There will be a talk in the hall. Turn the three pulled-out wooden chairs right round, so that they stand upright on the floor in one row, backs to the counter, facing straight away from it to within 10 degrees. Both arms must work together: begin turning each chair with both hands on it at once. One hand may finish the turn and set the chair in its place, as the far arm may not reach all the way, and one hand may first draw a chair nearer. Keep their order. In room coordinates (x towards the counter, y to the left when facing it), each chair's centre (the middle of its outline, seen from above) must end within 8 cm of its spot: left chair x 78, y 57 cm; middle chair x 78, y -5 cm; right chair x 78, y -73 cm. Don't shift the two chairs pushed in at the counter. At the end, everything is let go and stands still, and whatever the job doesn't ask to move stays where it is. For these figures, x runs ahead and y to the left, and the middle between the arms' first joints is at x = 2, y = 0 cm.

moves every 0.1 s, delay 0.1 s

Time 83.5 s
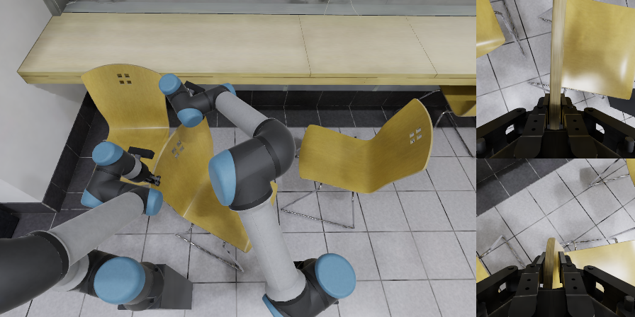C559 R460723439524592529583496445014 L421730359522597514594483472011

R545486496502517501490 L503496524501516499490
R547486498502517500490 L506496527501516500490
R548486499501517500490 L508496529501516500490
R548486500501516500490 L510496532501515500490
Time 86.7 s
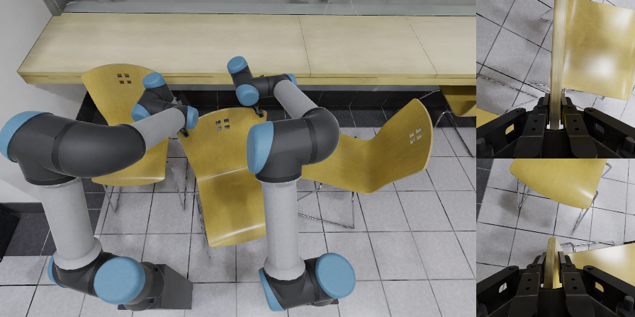C559 R528726447539592500519492402013 L443732420525596492545481413011

R496489503 L500494500
R496489503 L500494501
R496489503 L500494501
R497485505503501500490 L500492504
R498480508504503500490 L501490508502500499490
R501477511505505500490 L502488516503502499490
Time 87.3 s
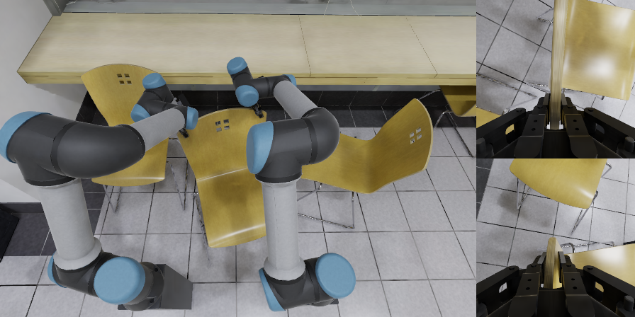C559 R528726447540592500519492402013 L443732420525596491545480413011

R503475515505507500490 L504488524503503499490
R506475517505508501490 L505488533503505499490
R508476519505509501490 L506490539503507499490
R509479519504510501490 L506493543502508499490
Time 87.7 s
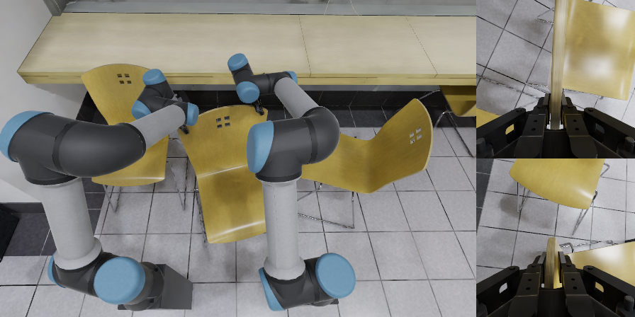C559 R529723450540592500515493401013 L443730424525596493543482412011

R509482519504510500490 L506495546502509499490
R509485519503510500490 L506497546501509499490
R508487518503510500490 L506498547501510499490
R509490518503509501490 L507499544500509500490
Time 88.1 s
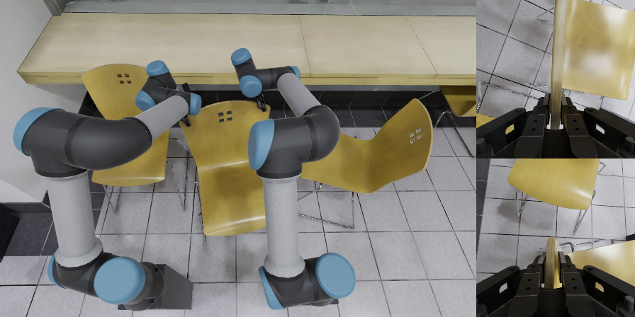C559 R532722453540592498507495400013 L445729434525596492537483409011

R510491517503509501490 L509499542500509500490
R510493515502507502490 L510499535500507501490
R510495514502505502490 L510500529500505501490
R510497513501503502490 L511502523500503501490
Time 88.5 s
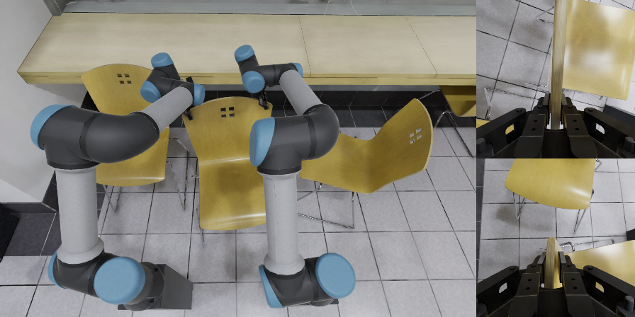C559 R535722457539592495500495400013 L446729443524596490530482406011

R510498513501502502490 L512503519
R510500513 L513504516500501501490
R510500513 L513505514499501501490
R510501514501501502490 L513505514
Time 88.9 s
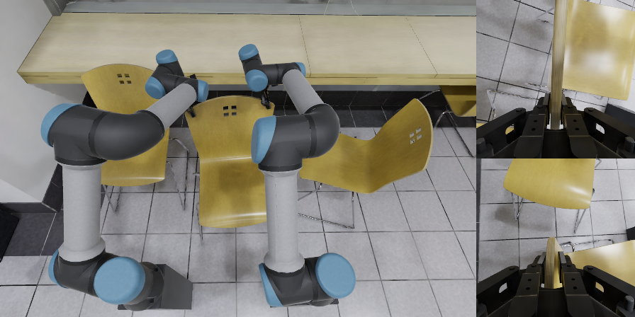C559 R538724459538592494498494400013 L449730448523597489528482406011

R510502514 L513505513499500502490
R509502515500500502490 L512506514
R509503515 L512507514
R508503515 L511507514499500502490
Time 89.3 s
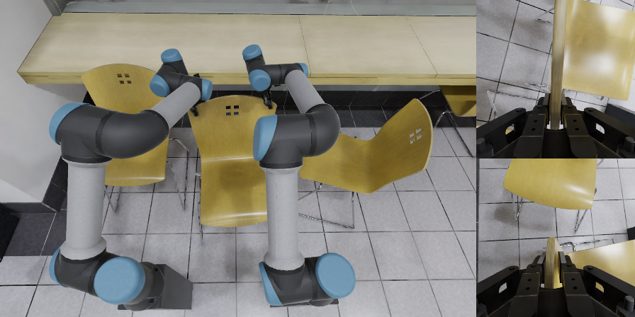C559 R541727462536593493497493400013 L452731451522597488528482406011

R508504515500500502490 L511508514
R507504514 L510507513
R505503513 L508507512498500501490
R504501510500500501540 L506505509499500500540
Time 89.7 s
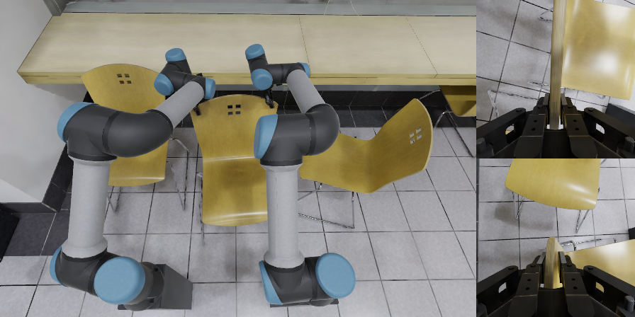C559 R543729465535593492498493400014 L454733454520597487529481406011

R502500508500500501540 L505503507499500500540
R501498505500500501540 L504501505499500500540
R500497504501500500540 L503500504500500500540
R500496502501501500537 L502500503500500500540
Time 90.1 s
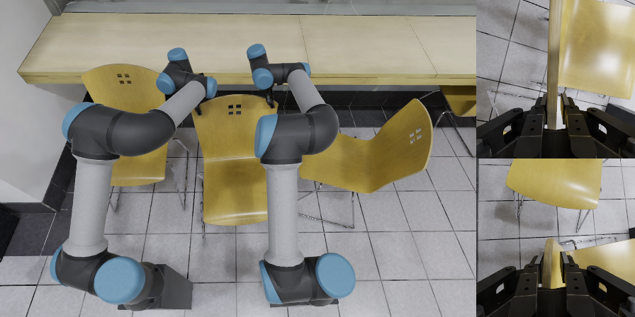C559 R544730467535593492498492400026 L455734455520597486529481406023

R499495502501500500523 L502501501500500500525
R499495501501500500509 L501502501500500500511
R499496501 L500502500499500500505
R499496501
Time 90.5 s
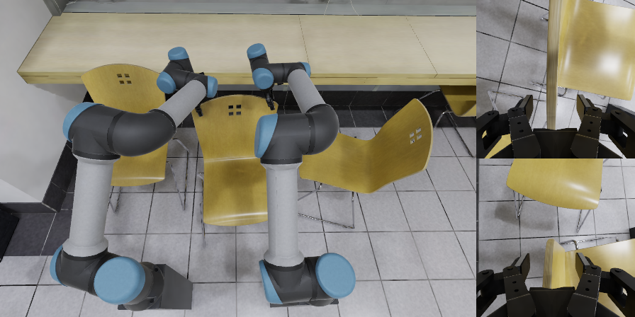C559 R544730467535593492498492400055 L455734456520597486529481406055

R499496501
R499496500
R499497500
R499498500
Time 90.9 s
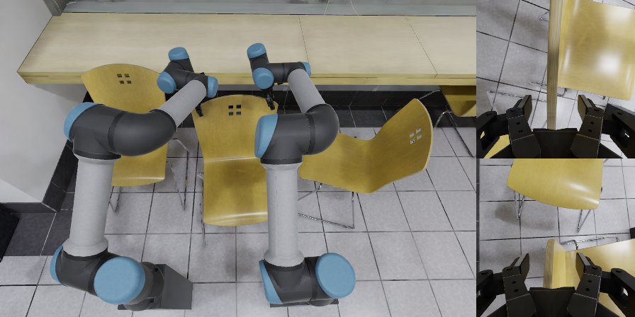C559 R544729467535593492498493400056 L455734456520597485529480406056

hold
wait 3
R497493501 L498491501
R495485502 L497483503
R488468505 L493465505501500500529
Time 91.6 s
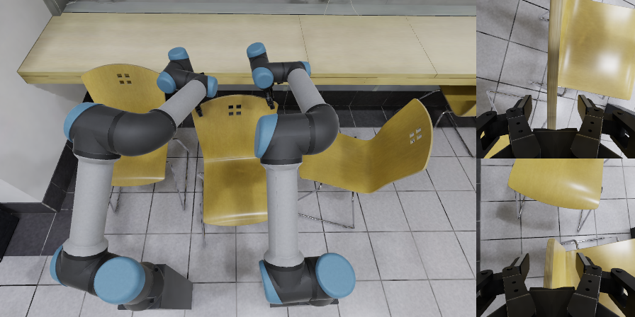C559 R543728467535594493498493400056 L455734456520597485529480406056

R483452508500501500500 L490447508501500500529
R485445505500504502500 L492443499501494501529
R489443502501507503500 L495444490501489503529
R504448492502510504500 L505460465502481504521
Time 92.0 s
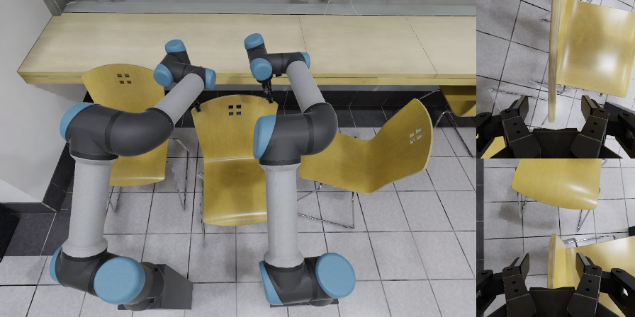C559 R540718469534594493497493400056 L453725457520597485530480407072

R517452483503513505500 L513476444502475506506
R531458474504515506500 L524497422503471507500
R542464468504516507500 L532514408503469507500
R550471463504516507500 L537529400503469507500
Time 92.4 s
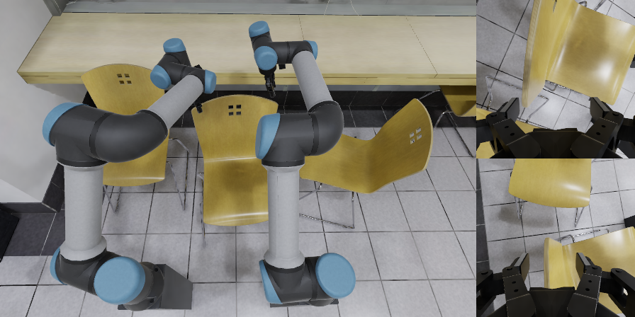C559 R543707466530595492488495401056 L456719445518598490548483414085

R554476461504516507500 L539539396503470507500
R557481459504516507500 L540548395502471506500
R558484459504515507500 L541553395502471506500
R559486459504515507500 L541557397502472505500
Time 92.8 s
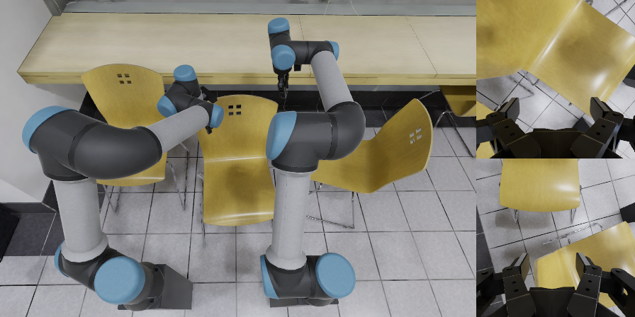C559 R555700457524597492475498403056 L465728421513599496569488428085

R559488458504515506500 L542560399501473505500
R560489458504515506500 L542562401501474505500
R560490458504515506500 L542564402501474504500
R561491457503515506500 L542566404500475504500
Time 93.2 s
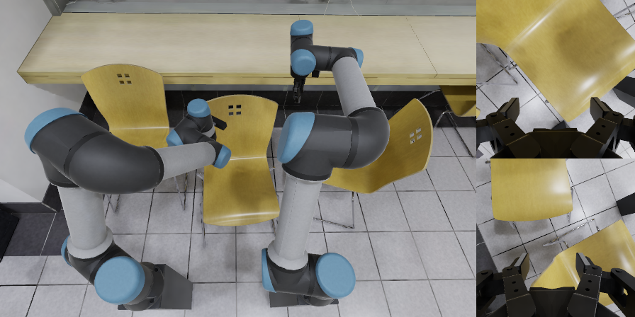C559 R568697447518598493464499407056 L475743397509600499584492446085

R562491457503515506500 L541568405500475504500
R563491456503514506500 L541571406499475504500
R564490455504514506500 L540573407499475503500
R566490454504514506500 L540576409498476503500
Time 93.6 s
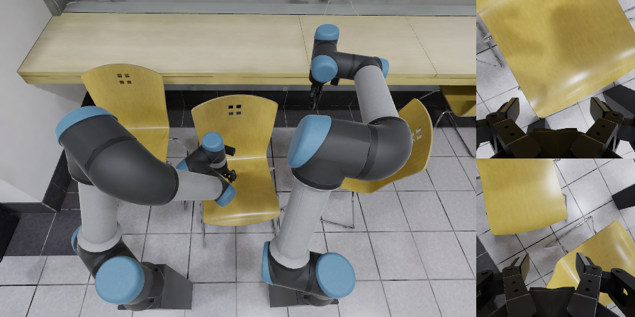C559 R583694437512599494453500412056 L485759375506600501593494465085

R568489452504515506500 L539578410498476503500
R572488450504515507500 L538582413498476504500
R575486447504515507500 L536585415497475504500
R576484446504514506500 L531584426498476504500
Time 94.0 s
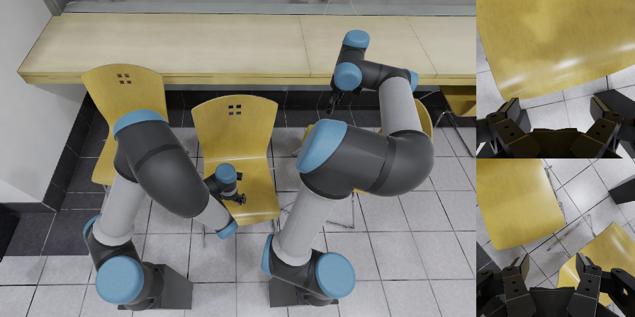C559 R599691425507600496443500418056 L495778353504600500599496484085

R575483446504514506500 L526582436498478504500
R564485454503511505500 L518568454498482503500
R552487462502509504500 L512555469499486502500
R535491474501506503500 L507536482499491501500
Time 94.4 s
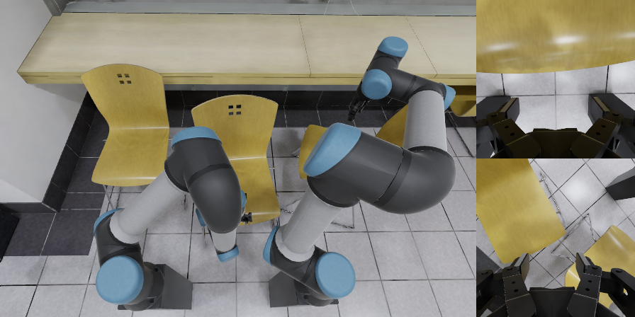C559 R616687413502600499434500425056 L502797338500600498600500503085

R521495484500503502500 L504522491500495501500
R512498491 L502512495
R506500495 L502506498
R503501497 L502503499
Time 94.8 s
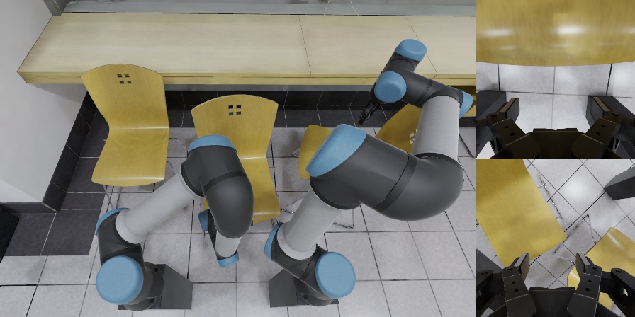C559 R623685409500600499431499427056 L503804335500600498600501509085

R502501498 L502501499
hold
hold
hold
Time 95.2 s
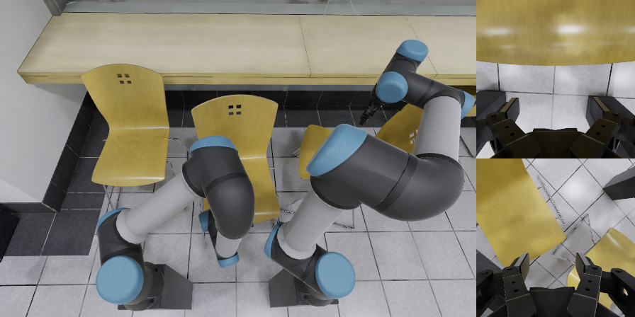C559 R623685408500600499431499427056 L503804334499600498600501509085

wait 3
L499508500
L498516499
L497535497499500500500
L495552495498500500500
L495559499
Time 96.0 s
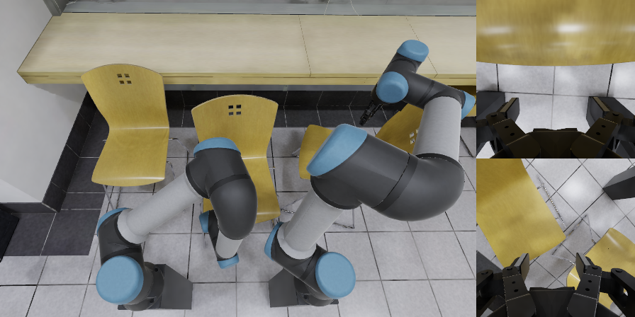C559 R623685408499600499431499427056 L503808334499600498600501509085

L496562504
L496553511
L496543517
L496530520
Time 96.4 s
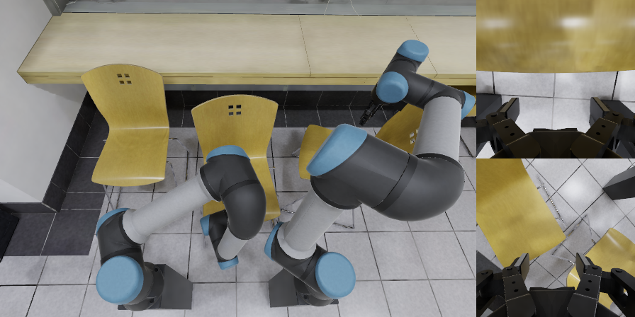C559 R623685408499600499431499427056 L502822335499600497600501509085

L496519521
L496511521
L495506521
L495503521500501500500
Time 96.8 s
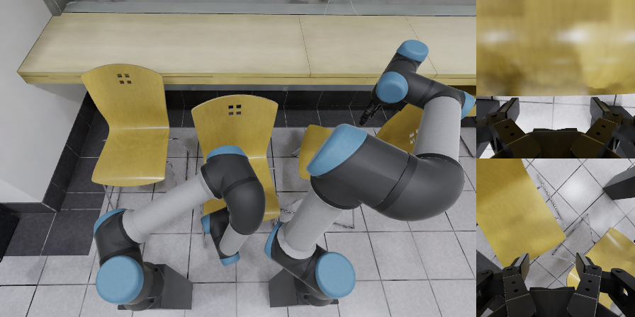C559 R623685408499600499431499427056 L502827340500600497600501509085

L494502522
L494501524
L493501527
L493500530500501500500
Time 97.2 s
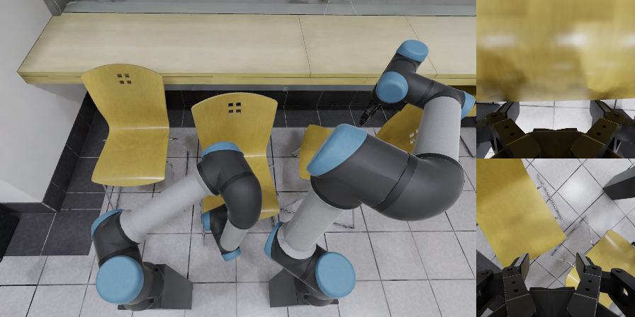C559 R623685408499600499431499427056 L501828345500600496600501508085

L493499533
L493499537
L492498540500502500500
L492498543
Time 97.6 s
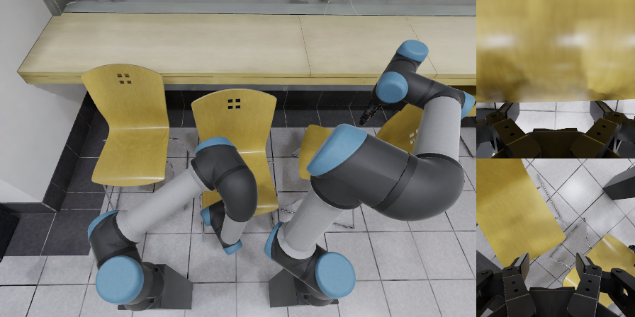C559 R623685408499600499431499427056 L499828351499600496600501507085

L492498545
L493498546501502500500
L493498547
L493498547
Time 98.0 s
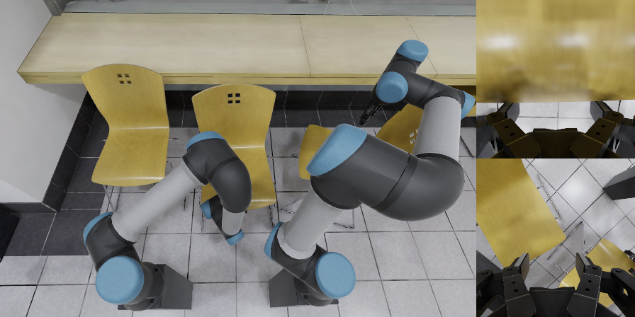C559 R623685408499600499431499427056 L497829361499600496600501505085

L493497547501502499500
L493497547
L494497547
L494497547500502500500
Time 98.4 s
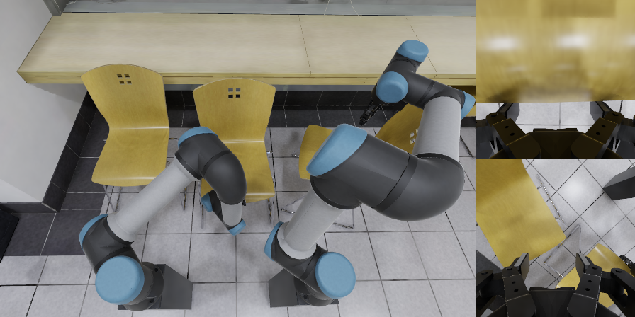C559 R623685408499600499431499427056 L495829372499600496600501504085

L494497547
L494498547
L493498547500502500500
L493498546
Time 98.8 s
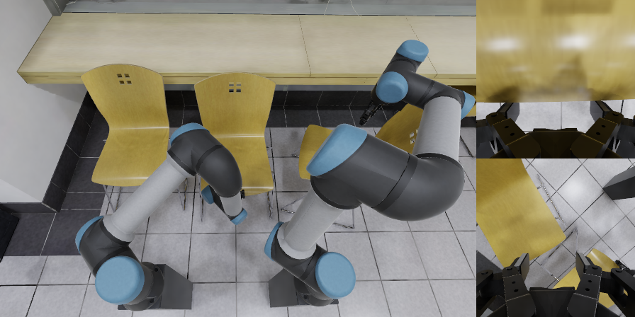C559 R623685408499600499431499427056 L494828381499600496600501502085

L493499544
L494499538
L495500532501501500500
L496500522
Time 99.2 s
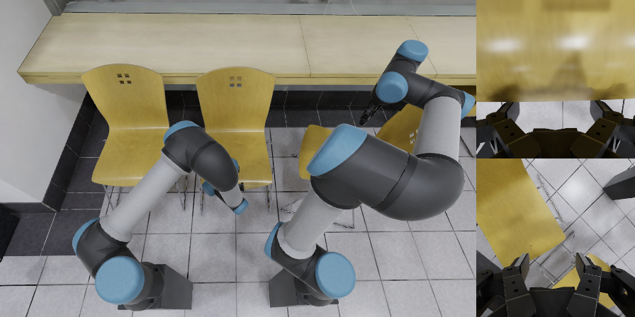C559 R623685408499600499431499427056 L493828392499600496600501501085

L496500515
L497500509
L498500506
L498500504
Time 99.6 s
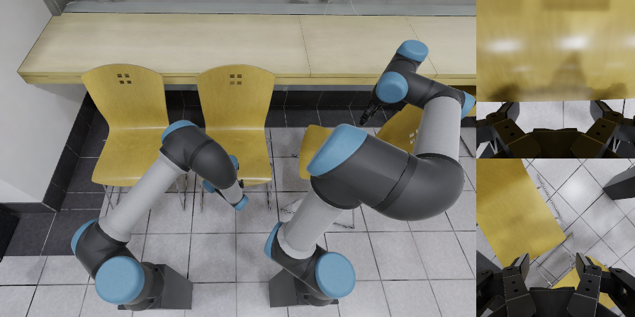C559 R623685408499600499431499427056 L493828395499600496600501500085

L498500503
L498500502
L498500502
L498500502
L499493497
L499485493
L499469490
